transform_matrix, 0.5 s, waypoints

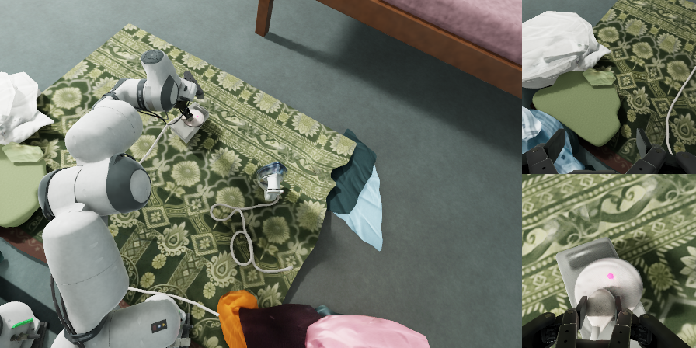R 768 -294 94, 9 -16 -98, -86 -51 0, 40. L 353 275 396, 50 -2 -87, -1 -100 1, 89. Camera 103 -461 1050, 38 -13 -92, -5 -99 12
right matrix: 0.497 -0.863 0.093 0.768 -0.847 -0.506 -0.165 -0.294 0.190 0.003 -0.982 0.094; gripper: 0.040
left matrix: 0.866 -0.012 0.500 0.353 -0.004 -1.000 -0.018 0.275 0.501 0.013 -0.866 0.396; gripper: 0.089

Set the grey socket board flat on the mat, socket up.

right matrix: -0.067 -0.998 -0.014 0.726 -0.978 0.069 -0.196 -0.470 0.197 0.001 -0.980 0.096; gripper: 0.000
